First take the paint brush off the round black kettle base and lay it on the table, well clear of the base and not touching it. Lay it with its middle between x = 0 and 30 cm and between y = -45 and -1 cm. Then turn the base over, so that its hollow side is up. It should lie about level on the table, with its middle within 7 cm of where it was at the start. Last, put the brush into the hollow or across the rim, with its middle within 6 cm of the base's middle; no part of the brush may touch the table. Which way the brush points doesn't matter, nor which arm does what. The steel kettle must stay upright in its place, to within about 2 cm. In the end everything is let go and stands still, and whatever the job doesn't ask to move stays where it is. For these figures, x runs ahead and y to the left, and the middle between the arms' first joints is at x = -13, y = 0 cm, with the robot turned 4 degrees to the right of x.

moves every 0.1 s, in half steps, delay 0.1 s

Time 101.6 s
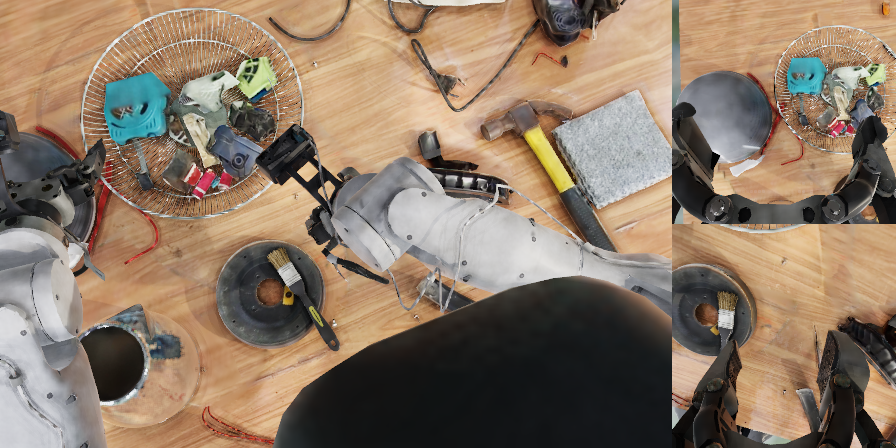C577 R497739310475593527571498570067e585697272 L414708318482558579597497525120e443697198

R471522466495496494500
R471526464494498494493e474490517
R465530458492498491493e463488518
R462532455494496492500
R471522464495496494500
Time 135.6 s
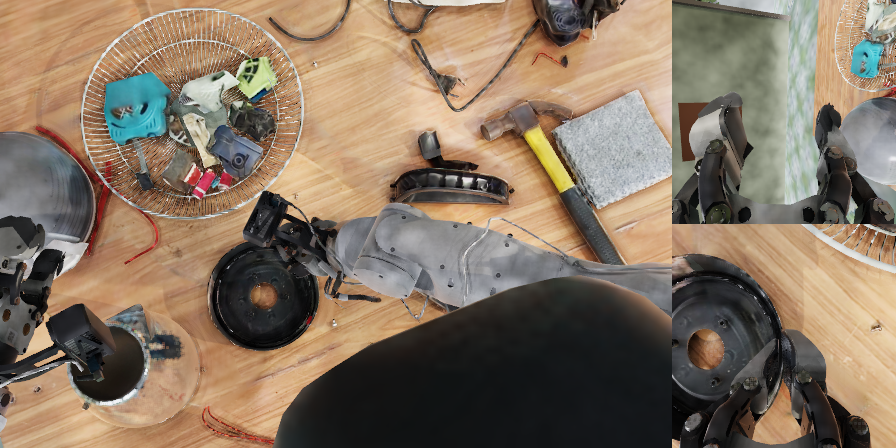C577 R479771305436575519540512591003e588698270 L419688291521524595514595472059e403641158

R504508499
R504506499
R504506499
R504506499
R504506499
R504506499
R504504499
R504504499499500497531
R504504499499500497531
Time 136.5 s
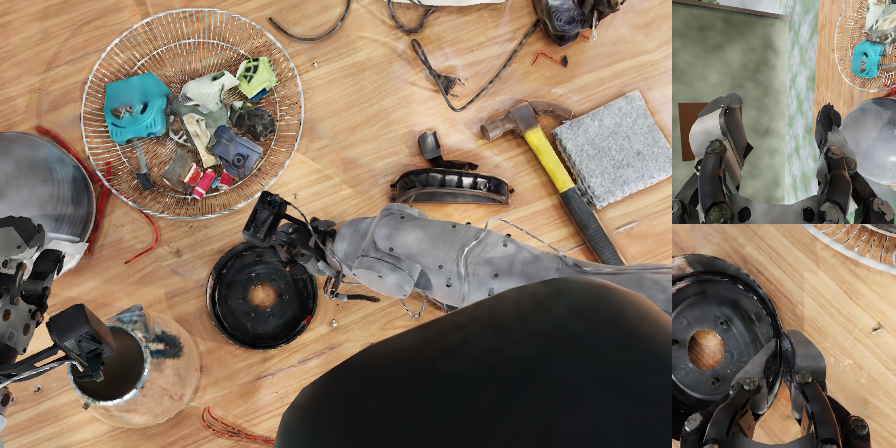C577 R479772305437575518540512591006e588698270 L419688291521524595514595472059e403641158

R499498502500500500523
R497496501499500502506
R497496501
hold
hold
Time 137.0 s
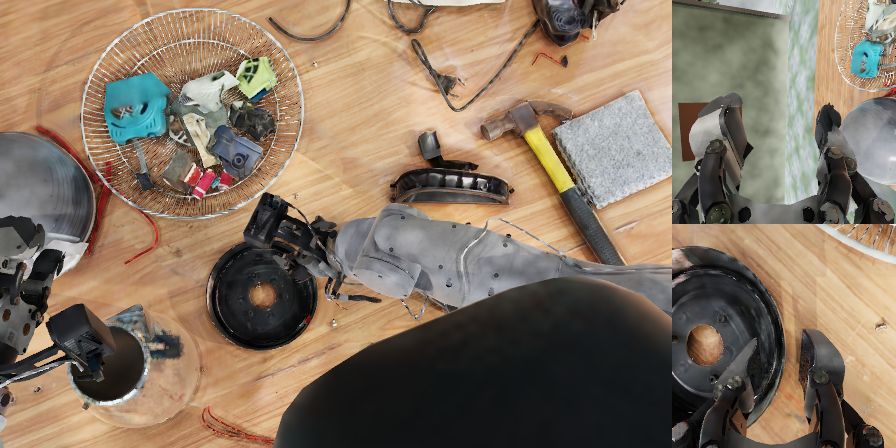C577 R479773305437576518540512591033e588698270 L419688291521524595514595472059e403641158

R499466502
R500434500
R518438483502496494500
R538458464502492488500
R530482470501492490500
R531496466499492489505
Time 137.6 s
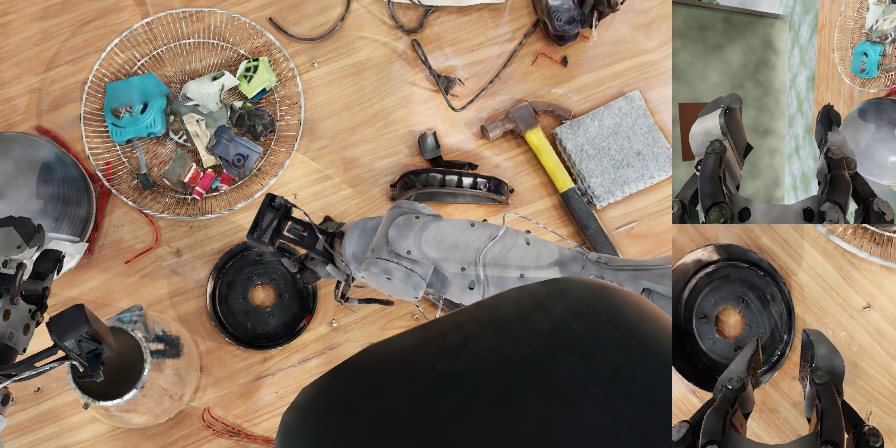C577 R484761300441579516537509592033e595695271 L419688291521524595514595472059e403641158

R547504456500492485505
R556504448499490483500
R535504463499492489500
R531502466501492490500e520500489
R545504455500492485500e525498487
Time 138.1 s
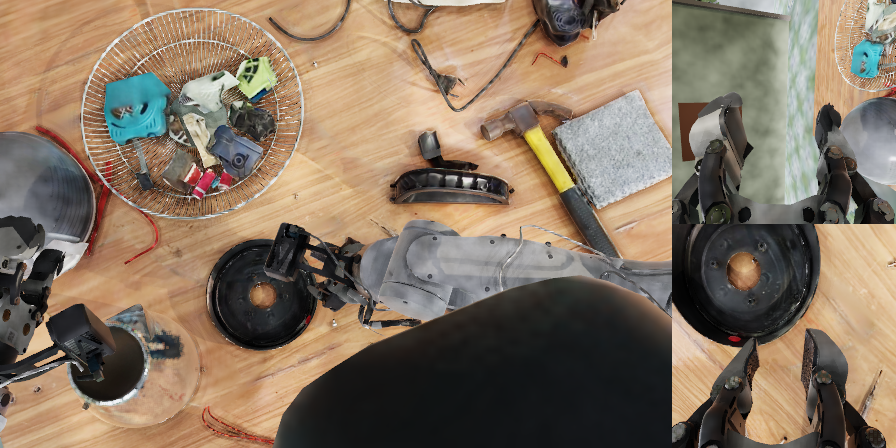C577 R494762292449585513532505594038e601694271 L419688291521524595514595472059e403641158

R554504446496490484500
R533502466499494491500
R536502465499494489506
R548504454498490485506
R555504444500488481500
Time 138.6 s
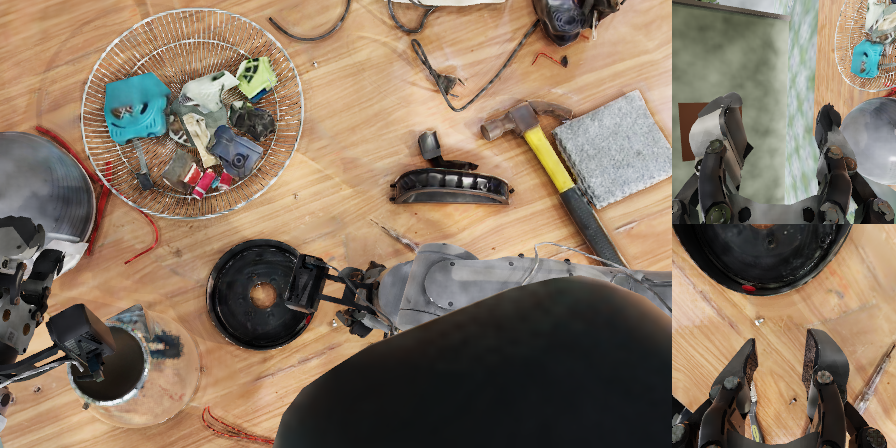C577 R505762282459591509527503596041e606692270 L419688291521524595514595472059e403641158

R533502466501494490500
R532502464499494491500
R544504459500492485500
R544504453498490485500
R535502463499492489500
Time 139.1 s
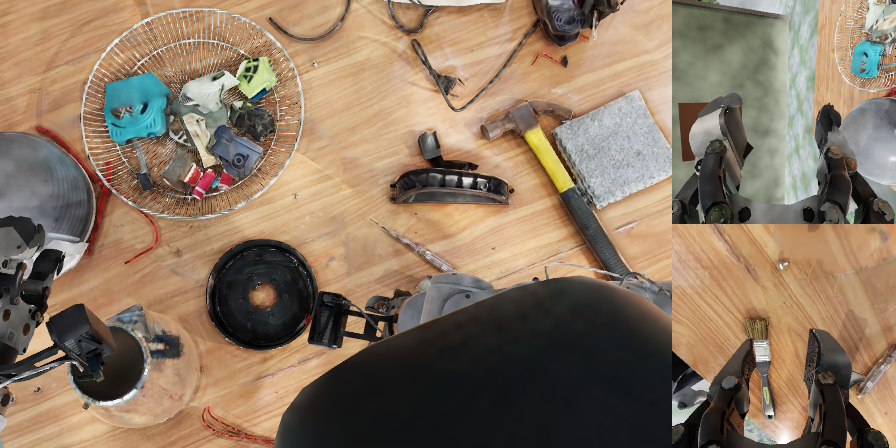C577 R515762272470595506520500598043e610691269 L419688291521524595514595472059e403641158

R527510475500496492500
R521516479498496493500
R516518482497496495500
R515516486
R512514487499498496500
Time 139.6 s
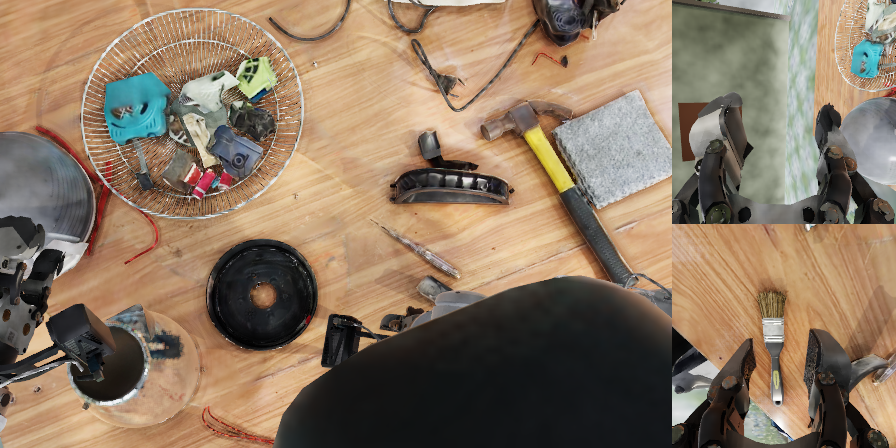C577 R521765267475597505516499599043e612690268 L419688291521524595514595472059e403641158

R512512489
R509510490
R510510488501498498500
R509510490
R504506493
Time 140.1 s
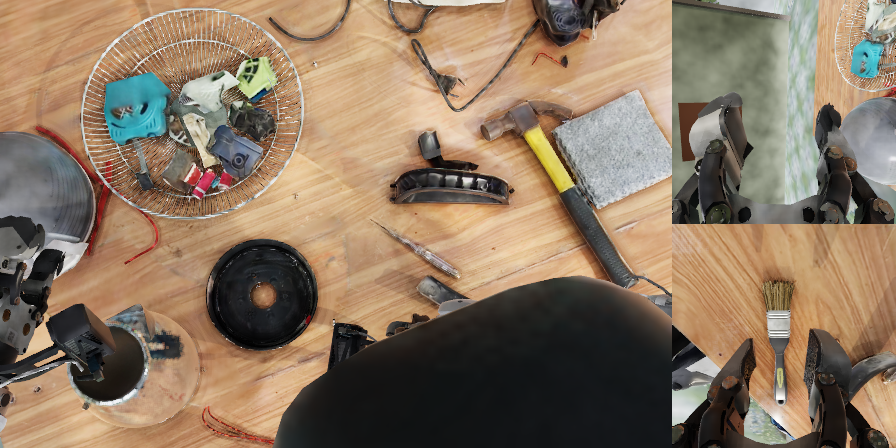C577 R523767265477597505514499599043e612690268 L419688291521524595514595472059e403641158

R503504497e495498509
Re495498509
hold
hold
hold
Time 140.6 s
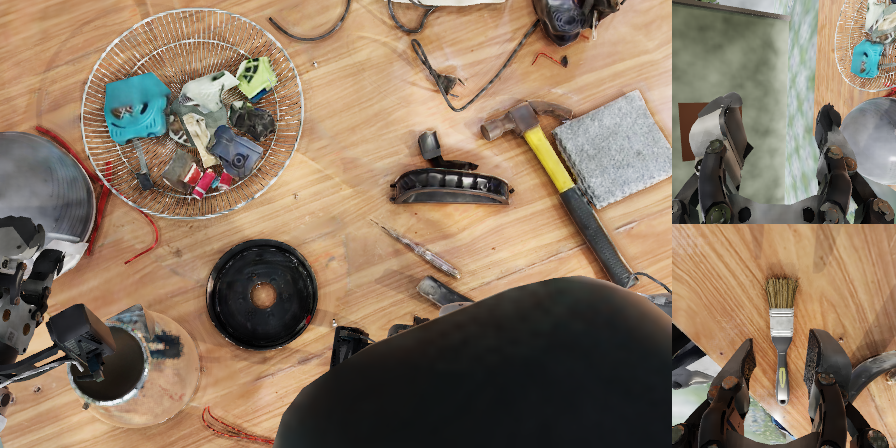C577 R523767265477597505514499599043e612690268 L419688291521524595514595472059e403641158

R502514501
R504524499
R505526497
R503520497
R501516498
R501514498
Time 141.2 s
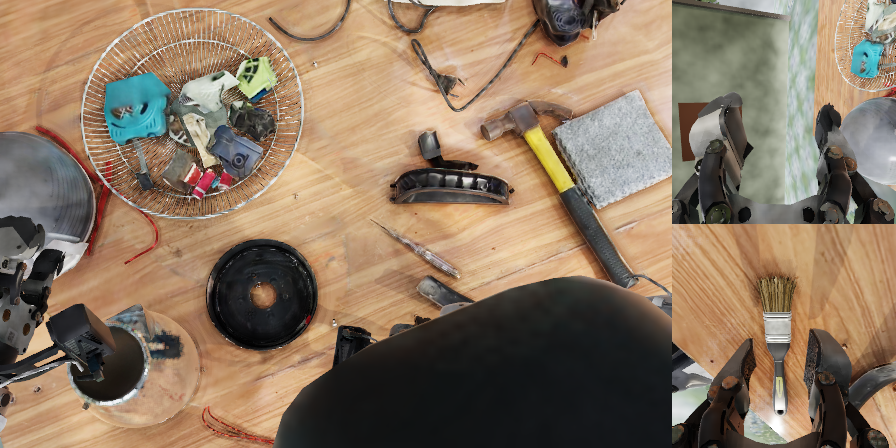C577 R524772265478597505515498599043e612690268 L419688291521524595514595472059e403641158

R499510496
R499512496
R497514497
R499512497
R499504497500500500460
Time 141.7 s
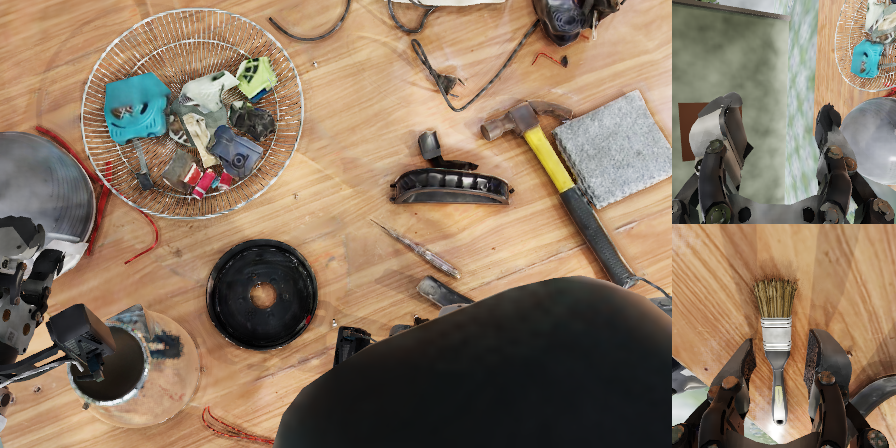C577 R524775265478597505515498599043e612691267 L419688291521524595514595472059e403641158

R499502496500500500460
R501502498501500498469
R501502498498500499478
R501502498498500499478
R503502499500500500478
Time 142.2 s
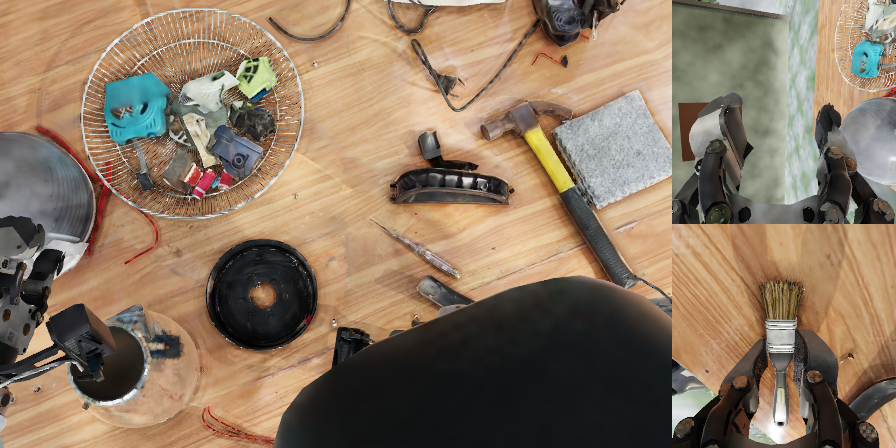C577 R524775265478597505515499599022e612691267 L419688291521524595514595472059e403641158

hold
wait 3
R503468499
R503434499
R479426508500500500490
R461436519500502500490
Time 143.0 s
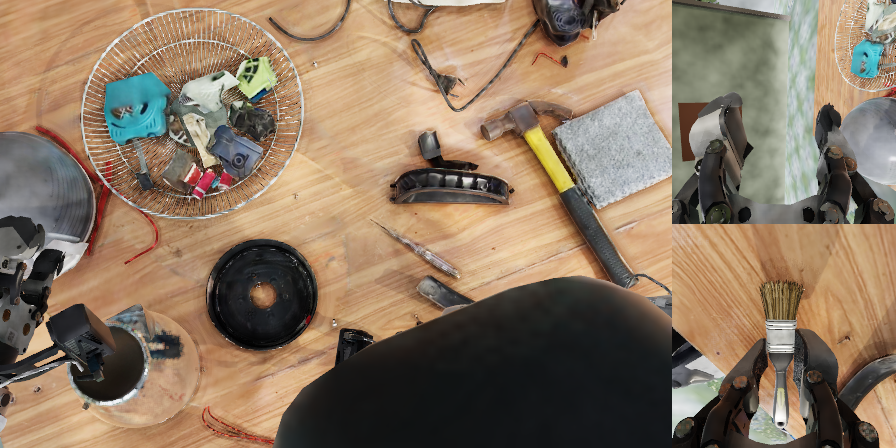C577 R525767264480598504515499599022e610690269 L419688291521524595514595472059e403641158

R440462525500504500490
R428482530501506498490
R425492531499506496490
R452494521e447500530
R454494521501504498490e448494534
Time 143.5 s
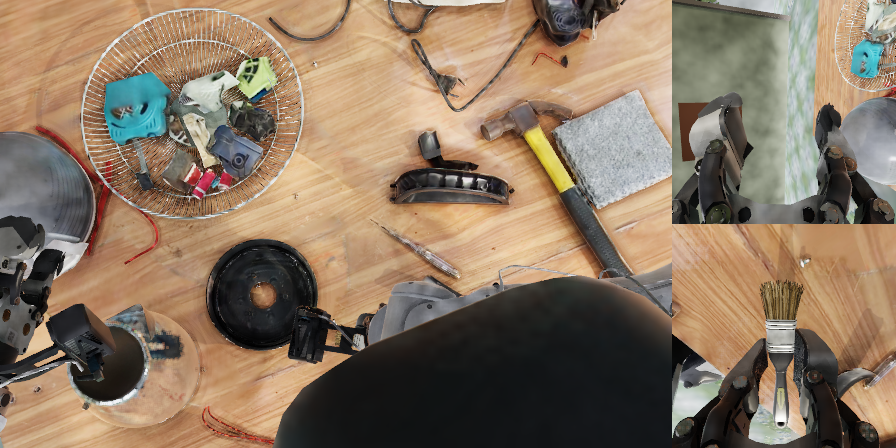C577 R511762270482598504518499598022e598694272 L419688291521524595514595472059e403641158

R443496528499504496490
R425492531499506497490
R452494521
R452494521501504498490e445484529
R442498524499504496490e427478534
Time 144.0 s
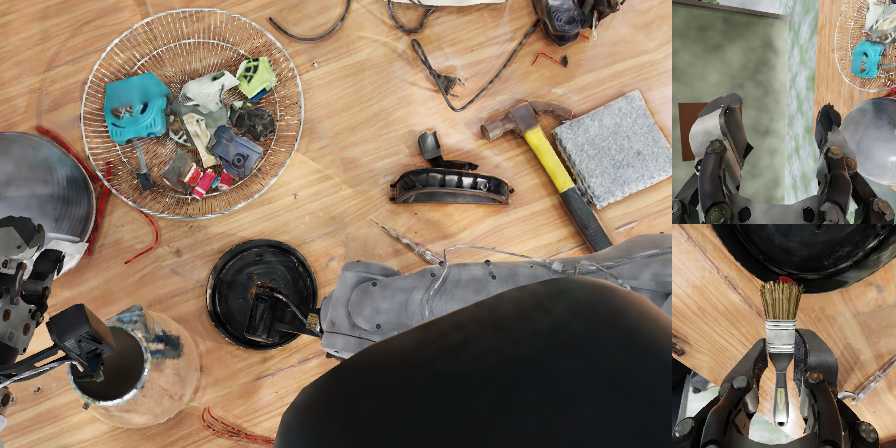C577 R499762275486599504523500597022e584693277 L419688291521524595514595472059e403641158

R424492535501504496490
R451494523
R452494519501504498490
R445496523499506496490e432472517
R436492524499504496490e425466519
